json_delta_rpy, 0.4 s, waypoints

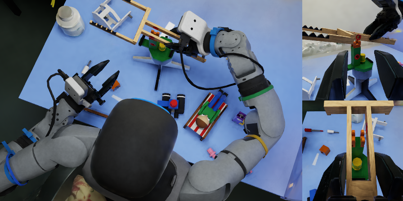R 316 44 216, 0 86 -52, 100 0 0, 33. L 186 149 229, 89 -43 16, -44 -90 0, 32. Camera -14 -32 1008, 20 8 -98, 36 -93 0

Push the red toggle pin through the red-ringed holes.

{"right": {"position": {"x": -0.7, "y": -1.2, "z": -5.2}, "rotation": {"roll": -0.2, "pitch": 0.0, "yaw": 0.1}, "grip": 0.00}, "left": {"position": {"x": 0.7, "y": 0.7, "z": -0.8}, "rotation": {"roll": 0.0, "pitch": 0.0, "yaw": 0.1}, "grip": 0.41}}
